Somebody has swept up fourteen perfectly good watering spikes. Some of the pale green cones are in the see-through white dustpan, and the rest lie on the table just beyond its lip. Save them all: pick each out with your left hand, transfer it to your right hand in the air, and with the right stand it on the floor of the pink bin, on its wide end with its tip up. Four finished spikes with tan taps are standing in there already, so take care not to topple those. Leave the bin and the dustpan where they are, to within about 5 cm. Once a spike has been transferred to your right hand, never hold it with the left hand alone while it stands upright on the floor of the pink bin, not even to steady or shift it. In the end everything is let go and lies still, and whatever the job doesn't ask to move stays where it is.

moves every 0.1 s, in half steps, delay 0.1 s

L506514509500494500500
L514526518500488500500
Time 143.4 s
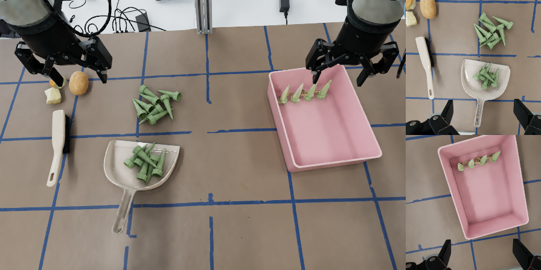C565 R569622336503600492599496484088 L436609332499600499600501504088

L533562543500472500493
L548594562500460500493
L567628584500446500486
L579652600503434500486
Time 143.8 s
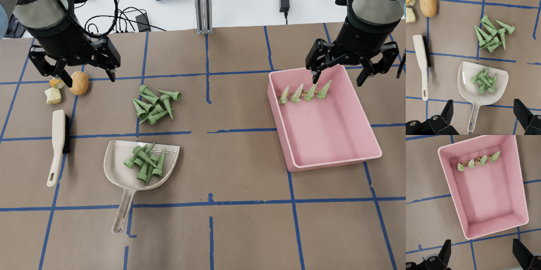C565 R569622336503600492599496484088 L440617338499600499599501517083

L588668609503428500485
L593676616503424500487
L595680617501422498486
L595682620501422498488
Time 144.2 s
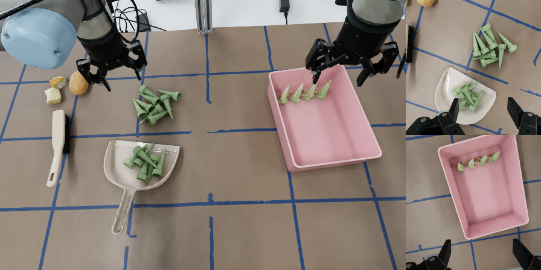C565 R569622336503600492599496484088 L451637352499600499589501545069

L595680623501420498486
L595682623501420498488
L592674617500424500487
L589666611500428500488
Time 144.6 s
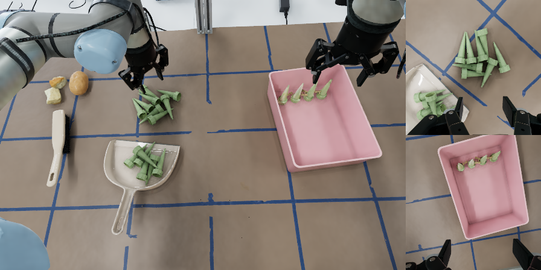C565 R569622336503600492599496484088 L462659366500600499569501572057

L574636591500440500491
L558610572500452500493
L539572547503468500500
L525544529503482500500
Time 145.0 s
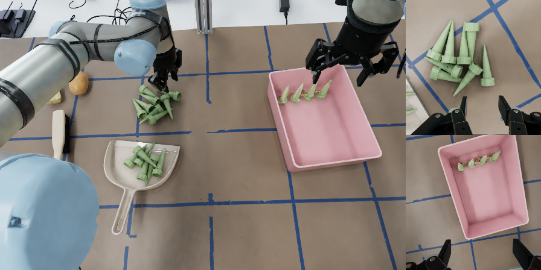C565 R569622336503600492599496484088 L470675377500600499550501587048

L514524515503490500500
L508510509
L504504505
L502502504
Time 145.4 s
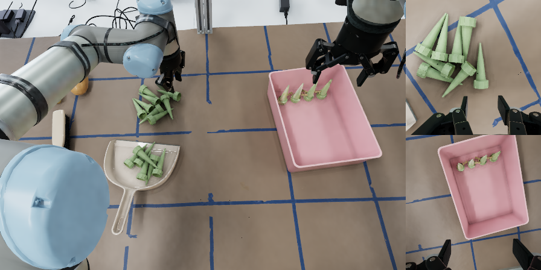C565 R569622336503600492599496484088 L472678379500600500546500589048

hold
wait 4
L498510499
L498522499
L498548499
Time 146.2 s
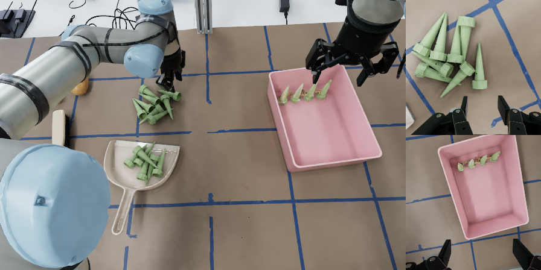C565 R569622336503600492599496484088 L472678379500600501546499589048

L500572497497500500500
L500586497
L500592497
L500584497
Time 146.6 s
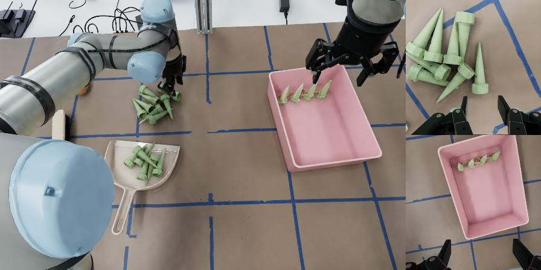C565 R569622336503600492599496484088 L472686379500600500546500589048

L500574497
L500556497
L500540497
L500526497
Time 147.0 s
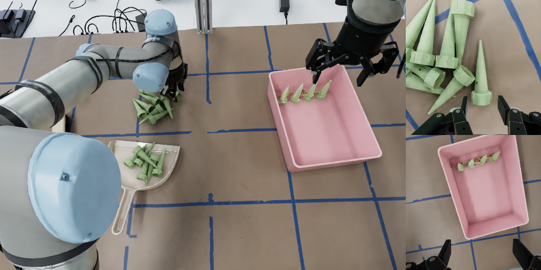C565 R569622336503600492599496484088 L472694379500600500546500589048

L500518497
L500510497500498500460
L500506497500498500460
L500504497500498500460
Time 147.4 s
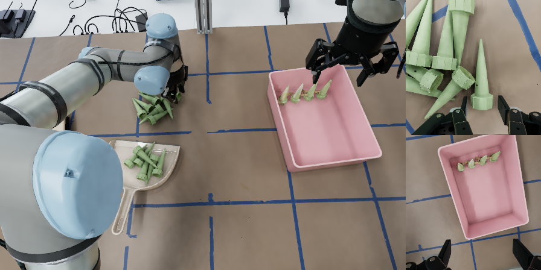C565 R569622336503600492599496484088 L472696379500600500546500589048

hold
L500502497500500500464
L500502497500500500469
L500500497500500500469
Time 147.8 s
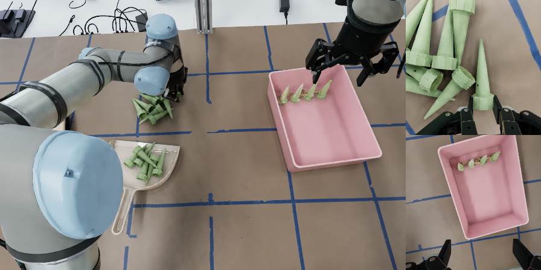C565 R569622336503600492599496484088 L472696379500600500545500589031

L500500497498500499469
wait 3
R486506502500498507500 L498494499
R474512505502498514500 L498486499
R437526510503494532486 L498458499500502500490
R406540514504492551486 L500432497500504500490
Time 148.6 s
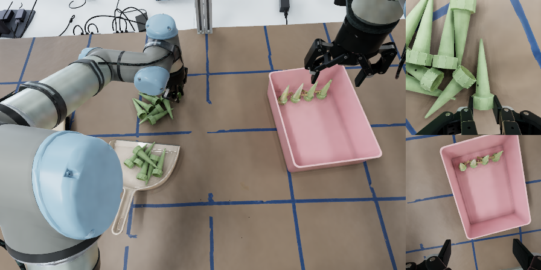C565 R567623336499600493599500485088 L472696378500600499545501589031

R369556521507490570472 L506406492502522494490
R341566525509488584472 L514392485501538488490
R321574527513486595469 L526400469505568476490
R310576529514486601472 L534412458509592469490
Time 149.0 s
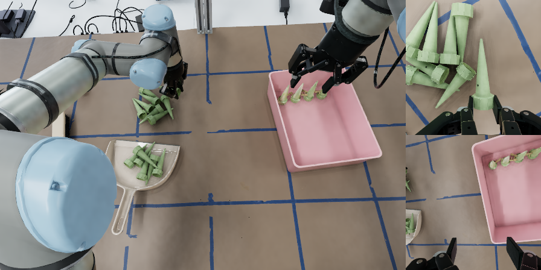C565 R551630338470595494595530490063 L473685377503600499555499584031

R318572528516488598473 L541430446516614462490
R328566525515490592476 L547444438521628459490
R361552520513492575482 L551452436531636456490
R392540516511494558486 L554456433537640455490
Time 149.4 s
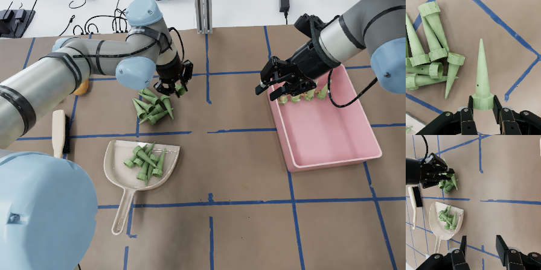C565 R529639342435576497576565497039 L478677371519598500586483548031

R432526511508496539493 L555458431545640454490
R458514506505498524500 L555458431551638453490
R478508503503498512500 L555458431559636455490
R489504502501500506500 L553458430565632454490
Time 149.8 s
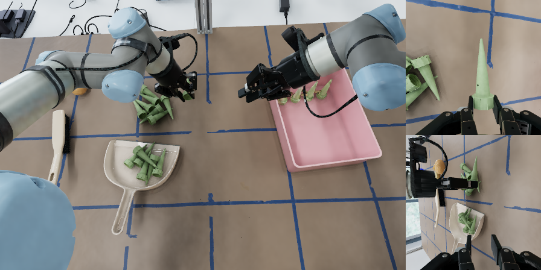C565 R521642343424565498565576501032 L485673362538592500592462489031

R494502501 L553458430572630454490
L553456430579626455490
L553456430587622455490
L553456430592618455490
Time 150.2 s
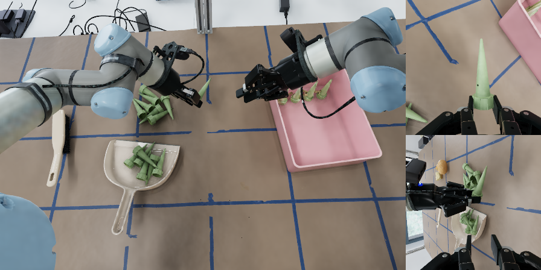C565 R520642343423564499564577501032 L492668354556583501562459433031

L550458435592606455490
L547462438590596458490
L537468451577576465490
L530474460563558473490
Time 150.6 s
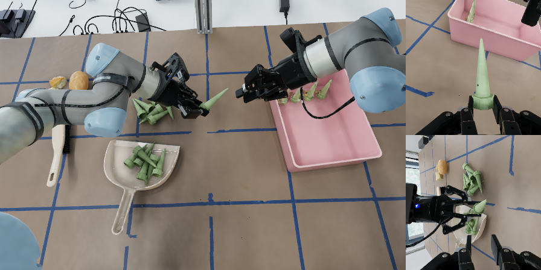C565 R520642343423564499564577501032 L497665347570572501523479405031

L519480475542538481490
L511486486526522489490
L505490494515512494490
L502494497507506498490
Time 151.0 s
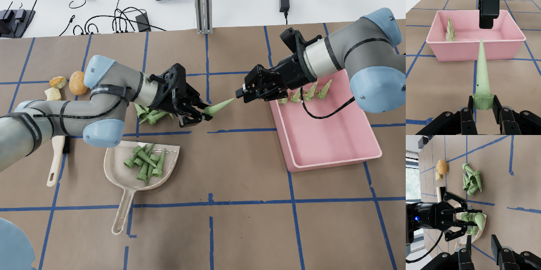C565 R520642343423564498564577500032 L501662343576565501503499400031

L500496500
L500496500
L500496500
hold
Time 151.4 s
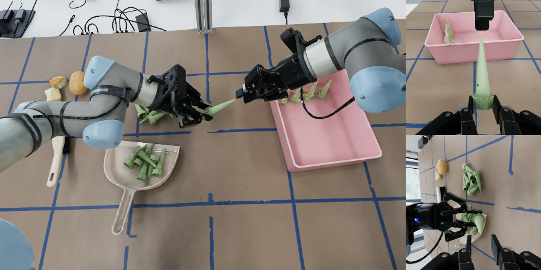C565 R520642343423564498564577500032 L501662343576564501501500400031

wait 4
R493506500
R484514501501498498500
R467528500
R450544500498496496500
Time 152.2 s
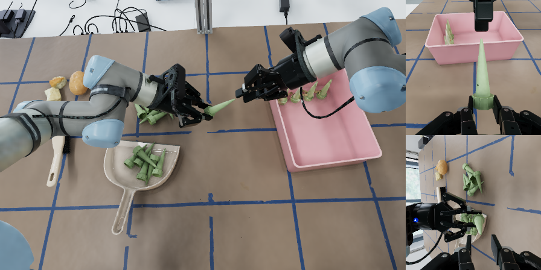C565 R519642343423564499564577501032 L501662343577564501502500400031

R443554499
R440556497
R451548498
R462538497
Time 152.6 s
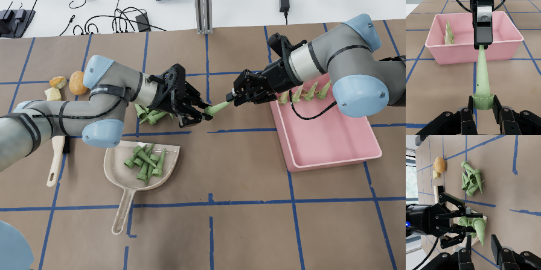C565 R513647344424565497565576502032 L501662343577564501502500400031

R477526497498500499468
R487516498498500499468
R494510498498500499468
R497506498
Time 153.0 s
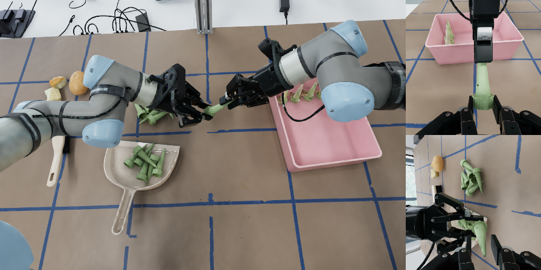C565 R510651343425566497566575502020 L501662343576564501502500400031

R500504497498500499480
R500504497500500500490
R500504497499500502490 L498500499500500500517
R498502499499500502490 L498500499500500500517
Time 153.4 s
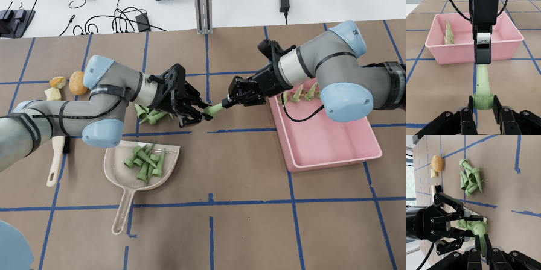C565 R510651343425566497566575502010 L501662343576564501502500400031

R510496500 L487494500500500500517
R522490501498500499490 L477488500500500500517
R558482509500500490490 L454486511506506509515
R592474517503500480490 L435486519513512520500
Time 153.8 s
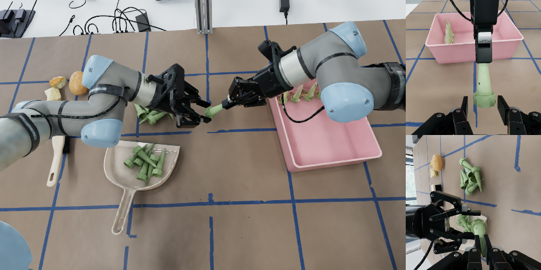C565 R511651343425566496566575501010 L499661343576565501501500400048

R637478531507498465490 L420502542524528541500
R673486541508496453490 L412514563534544558500
R699496548508494443490 L411530581540564573500
R717502554508494436490 L413542592543580583500
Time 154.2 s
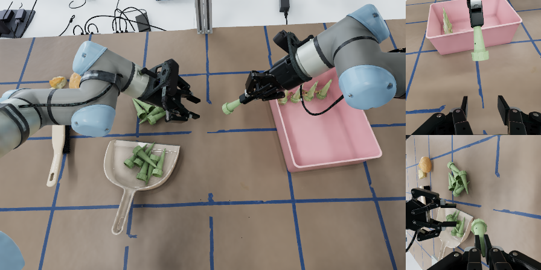C565 R527649347436577497576564503010 L489662348563577500488510401048

R726506556506494432490 L416550597539594587500
R732506558506494429490 L417552600535602589500
R735508558506494429490 L418552601525610589500
R735510558506494426490 L418552601515614589500
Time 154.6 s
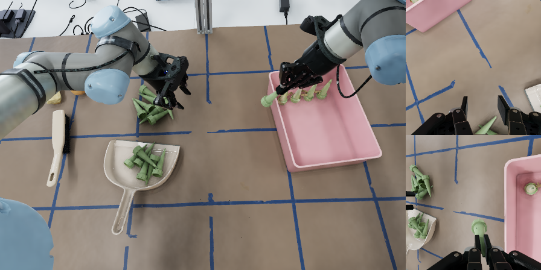C565 R554651354460592498591540507010 L479669360530595496447513416048

R726508556505494431490 L423550598503612585500
R716508553505494434490 L427546593495606579500
R677504544504494445490 L442536576490588566500
R641502536503496457490 L454528561488570552500
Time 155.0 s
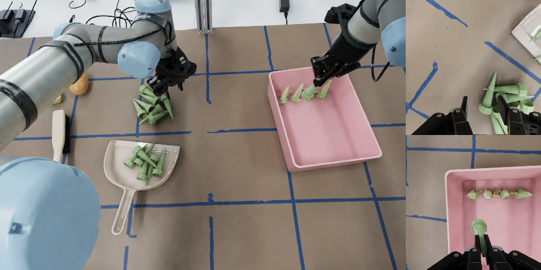C565 R581652360488599499599512510010 L470675371492599492414489449048

R593500523502496471490 L471518541490546533500
R556498515501498483490 L485510524493528520500
R533498510502500491490 L493504512496514512500
R518498506 L498502506498506506500
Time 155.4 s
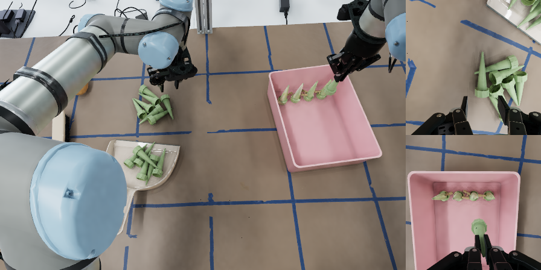C565 R591653362499600499599501512010 L466677376477597491409476467048

R509498504
R506498502
R504498501
hold
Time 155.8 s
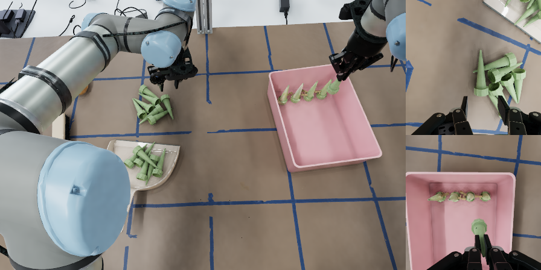C565 R592652363500600500599500511010 L466678377476597491409474468048

hold
hold
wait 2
R497510500 L498512493500500500493
R499522502 L496524489500498500493
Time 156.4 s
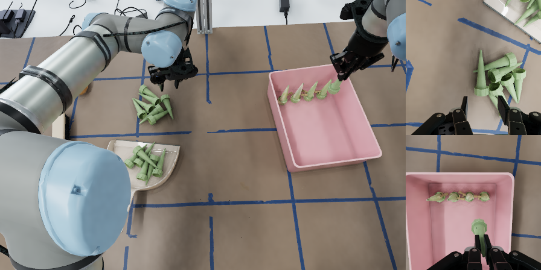C565 R592652363500600500599500511010 L466677377476597491409474468048

R499554502499498502490 L492550481500498500484
R499582502 L487570478500496500484
R499612502 L484580478501496498487
R500632503496500502490 L480586480500496500489
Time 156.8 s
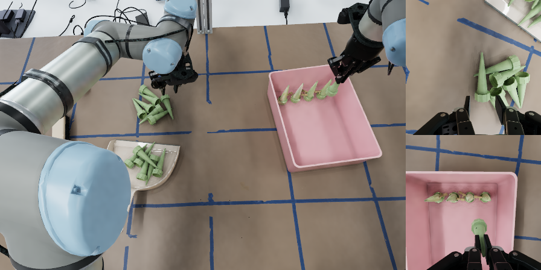C565 R592659363500600500599500512010 L465683375476597491409474467034

R500630500 L481578485
R500624500 L483568490
R500600500 L486550492
R500580500 L488538496
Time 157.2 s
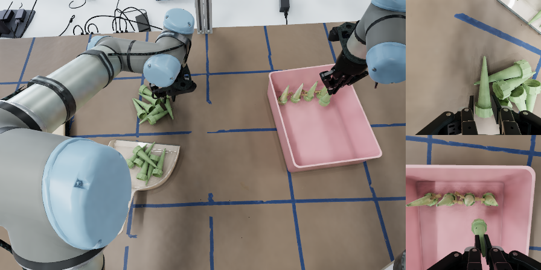C565 R592674363499600499599501512010 L464692373476597491410474466030

R500556500 L491524496
R500538500 L492516497
R500526500500500500522 L494510498500500500470
R500516500500500500522 L496504499500500500470
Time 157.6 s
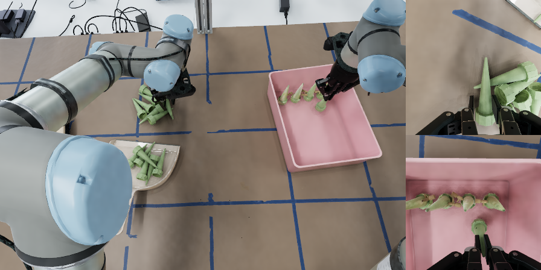C565 R592680363499600499599501512010 L463695372476597491410474465030

R498512499500500500522 L496502499500500500470
R498508499500500500522
R498506499500500500516 L497502500500500500482
R500506500 L497502500500500500482
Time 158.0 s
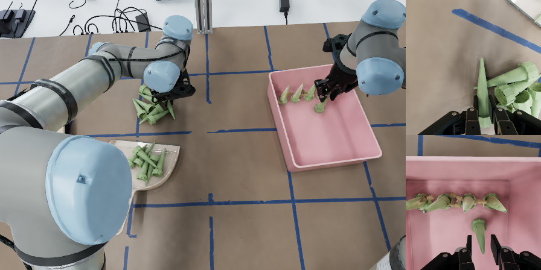C565 R592681363499600499599501512032 L463695373476597491410475466018

R500504500 L498500499500500500482
hold
R500494500 L500494500
R500484500 L502486501
R498450499 L506460499
R497416500 L510434500500498497490
R474384495500502507500 L526406492504486488490
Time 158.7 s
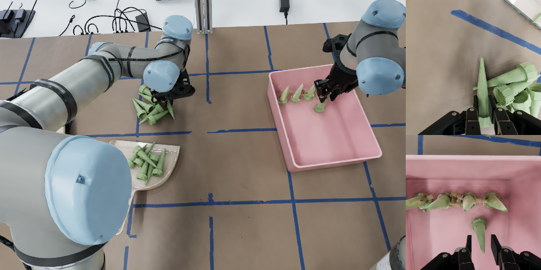C565 R592678363499600499599501512032 L463693372476597491410474466018

R451364488499502514500 L539388482509474479490
R405370476500504530500 L563390463511450463490
R365382466500504540500 L580394445513432450490
R329398453500506553500 L596406430508414436490
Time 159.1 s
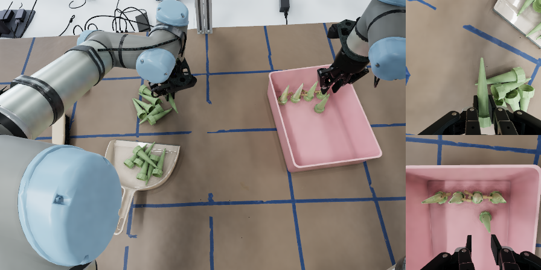C565 R585664361491600498599509510032 L468681369487599492413485453018

R304410447500508560500 L608412421504404428490
R290420443499508564500 L615416414496398422490
R280424439498508566500 L619418412489396419490
R279426438496508568500 L621418411478398416490
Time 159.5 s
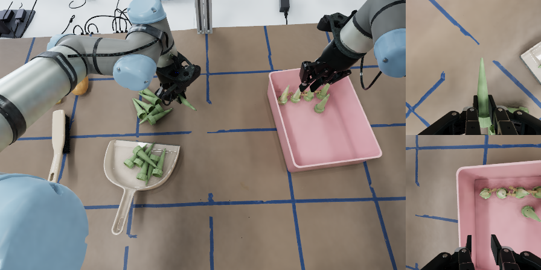C565 R565655356470595499595530508032 L479672361516599494434507425018

R277428436495508569500 L621418411470400414490
R288430439495508566500 L612422415462408418490
R298434442494506564500 L606426420456418422490
R335444453496506552500 L585438434461436435490
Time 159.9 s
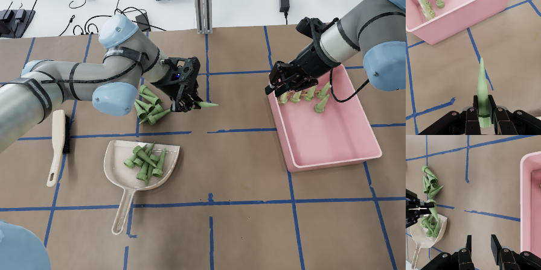C565 R535646348441581498581559504032 L496662349554584499480512403018

R368454462497504540500 L567450448467452447490
R414468475498502526500 L544466465478470466490
R446478484499502514500 L526478479486482479490
R472486491500500507500 L513486490493490490490
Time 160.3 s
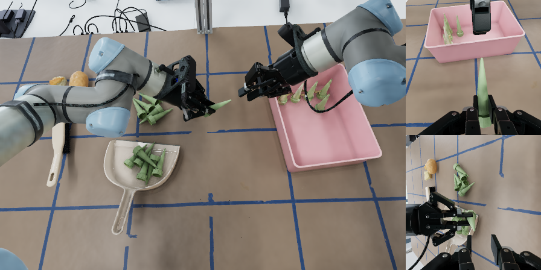C565 R520641344429571498571571501032 L503657343570571501500502400018

R486492495 L506492495496496495490
R494494498 L501494498
R497496498 L500496500
R498496499
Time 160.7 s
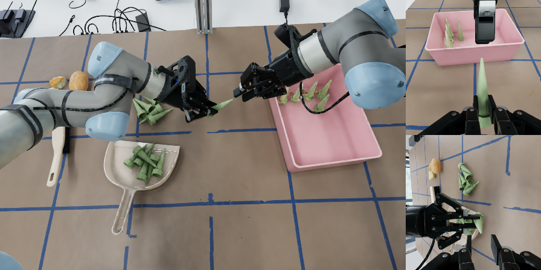C565 R519641343428570498570572501032 L504656343572570501502500400018

hold
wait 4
R493508502
R486516502499500502500
R470534503498498503500
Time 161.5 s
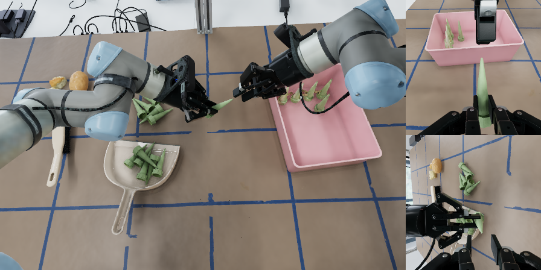C565 R518640343428570498570572502032 L504656343572570501502500400018

R456552502
R446560502
R444562500498498503500
R453552499
